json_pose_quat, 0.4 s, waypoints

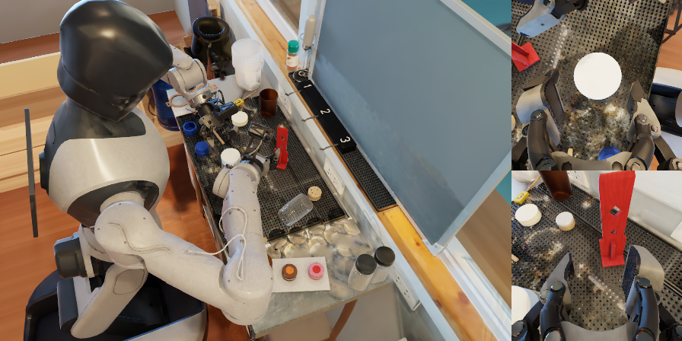R 436 10 134, 65 66 -36, 69 -72 -7, 55. L 321 76 135, 24 -73 -64, -96 -29 -2, 69. Camera 106 -749 1082, 22 58 -78, 93 -36 0
{"right": {"position": [0.436, 0.010, 0.134], "rotation": [0.237, -0.773, -0.290, -0.512], "gripper": 0.055}, "left": {"position": [0.321, 0.076, 0.135], "rotation": [0.246, 0.726, -0.541, 0.347], "gripper": 0.069}}

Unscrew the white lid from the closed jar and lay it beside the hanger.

{"right": {"position": [0.410, 0.023, 0.146], "rotation": [0.187, -0.848, -0.286, -0.406], "gripper": 0.064}, "left": {"position": [0.311, 0.077, 0.110], "rotation": [0.308, 0.686, -0.477, 0.455], "gripper": 0.077}}
